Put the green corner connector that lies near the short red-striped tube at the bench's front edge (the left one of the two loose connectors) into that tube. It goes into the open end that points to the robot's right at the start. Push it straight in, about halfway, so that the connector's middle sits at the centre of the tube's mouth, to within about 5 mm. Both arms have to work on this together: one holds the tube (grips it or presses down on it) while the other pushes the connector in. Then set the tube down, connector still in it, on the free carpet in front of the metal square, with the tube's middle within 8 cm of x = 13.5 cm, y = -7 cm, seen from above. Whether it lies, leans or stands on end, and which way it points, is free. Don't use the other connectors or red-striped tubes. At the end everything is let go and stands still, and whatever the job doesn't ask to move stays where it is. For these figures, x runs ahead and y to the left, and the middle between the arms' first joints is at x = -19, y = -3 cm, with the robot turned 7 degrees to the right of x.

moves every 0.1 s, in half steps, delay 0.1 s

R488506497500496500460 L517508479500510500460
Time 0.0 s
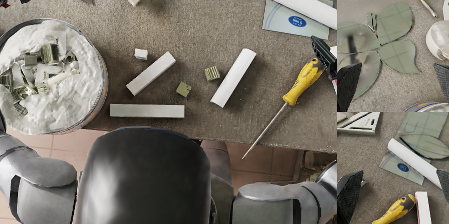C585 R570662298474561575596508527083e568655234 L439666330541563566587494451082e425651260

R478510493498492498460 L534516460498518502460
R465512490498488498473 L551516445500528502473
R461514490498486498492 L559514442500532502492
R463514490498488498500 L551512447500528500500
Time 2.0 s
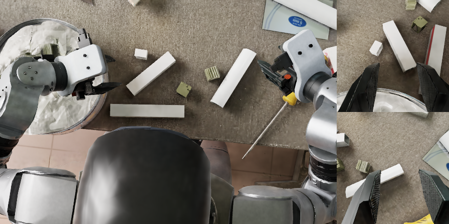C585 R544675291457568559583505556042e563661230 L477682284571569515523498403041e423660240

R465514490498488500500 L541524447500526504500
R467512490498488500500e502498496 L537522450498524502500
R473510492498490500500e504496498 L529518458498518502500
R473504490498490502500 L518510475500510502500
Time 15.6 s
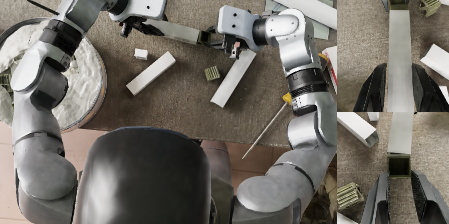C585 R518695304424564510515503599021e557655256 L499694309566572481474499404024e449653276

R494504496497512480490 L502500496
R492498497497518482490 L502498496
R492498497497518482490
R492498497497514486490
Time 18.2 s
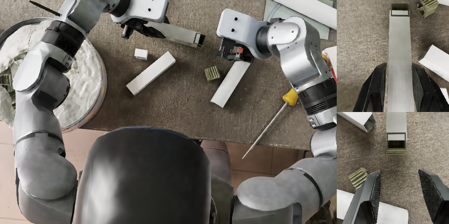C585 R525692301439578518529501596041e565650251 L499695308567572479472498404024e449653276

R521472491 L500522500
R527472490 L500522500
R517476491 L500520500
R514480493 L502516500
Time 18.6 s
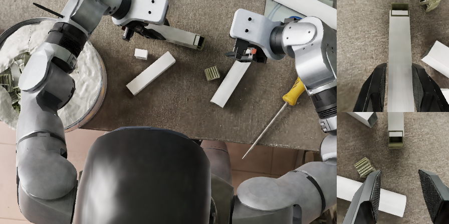C585 R529688300439577517528501596041e567647248 L499698308567571479472498404024e451654276

R512482493 L500514500
R514484495 L502510502
R514484495 L502508502
R512486495 L502508502
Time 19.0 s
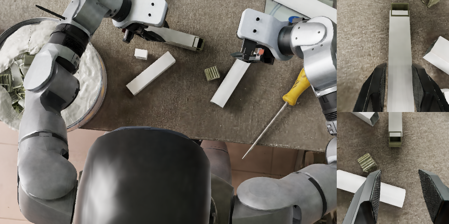C585 R532685299439577517528501596041e569646247 L499701308567571479472498404024e453655276

R510490495 L500508500
R506494498 L500510500
R502494498 L500510500
R502496498 L498510500
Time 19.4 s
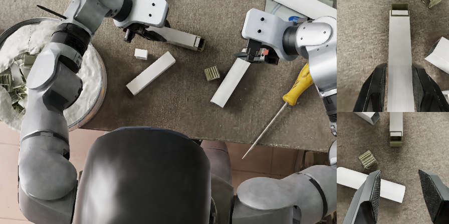C585 R533684299438577517528501596041e569645247 L500701308568571479471499404024e454654276

R502496498 L498510498
L496510498
L496510498
L496510498
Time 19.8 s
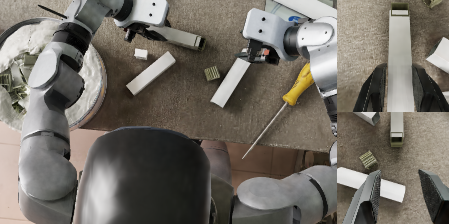C585 R533683299438576517528501596041e569645246 L500701308568570479471500404024e455654277

L496508498
L496508496
L496510496
L496508498500500502517
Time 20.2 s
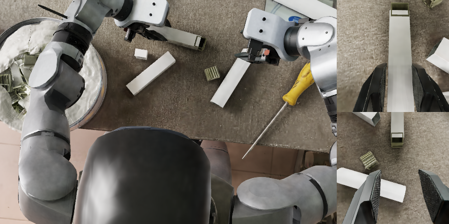C585 R533683298438576517528502596041e569644246 L500701308568570479471499404024e455654277

L496508498498500502517
L498506496498500502513
L504498498
L504496500
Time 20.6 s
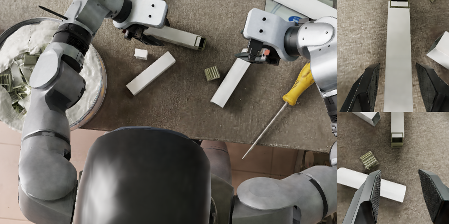C585 R533683298438576517528502596041e569644246 L499703308566572479472498404040e455654277

hold
L504496502
L502474502
L500454502
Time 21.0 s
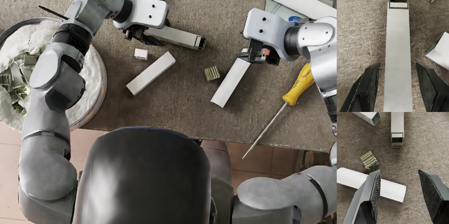C585 R533683298438576517528502596041e569644246 L499703308566572479472498404040e454654277

L492430500
L484420501
L476426505
L474436508
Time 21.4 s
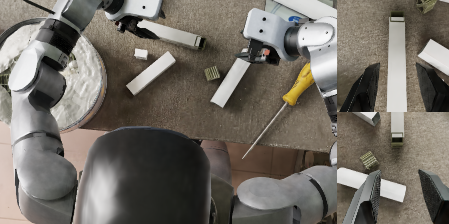C585 R533683298438576517528502596041e569644246 L496692309566572479472499404040e448652276

L484460507
L494480504
L500490502
L500492504
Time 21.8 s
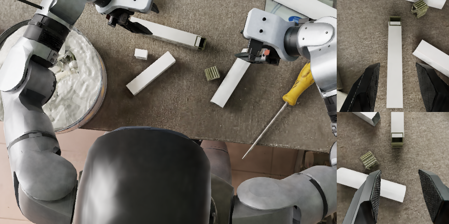C585 R533683298438576517528502596041e569644246 L494686309566572479471498404040e445650277

L500492504
L498494504
L498496504
L500496502
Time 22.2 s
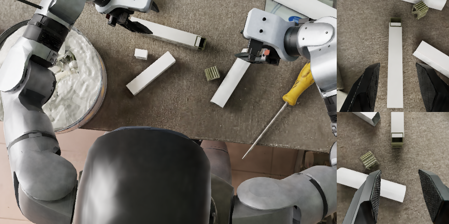C585 R533683298438576517528502596041e569644246 L494685310567572479471498404040e445650277

hold
hold
hold
hold
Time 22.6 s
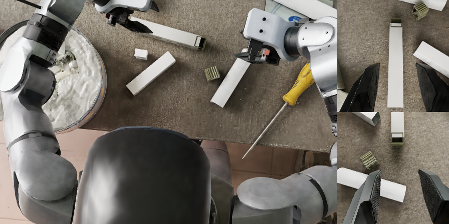C585 R533683298438576517528502596041e569644246 L494685310567571479472499404040e445650277

hold
hold
hold
hold
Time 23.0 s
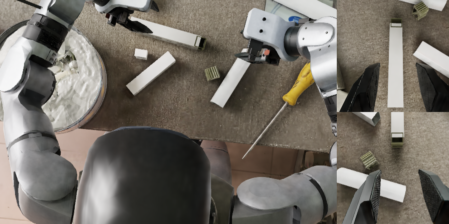C585 R533683298438576517528502596041e569644246 L494685310567571479472499404040e445650277

hold
hold
hold
hold
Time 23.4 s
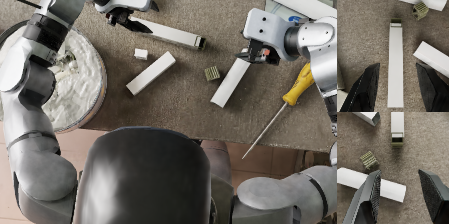C585 R533683298438576517528502596041e569644246 L494685310567571479472499404040e445650277

hold
hold
hold
hold
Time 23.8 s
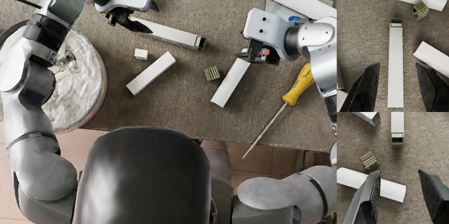C585 R533683298438576517528502596041e569644246 L494685310567571479472499404040e445650277

done
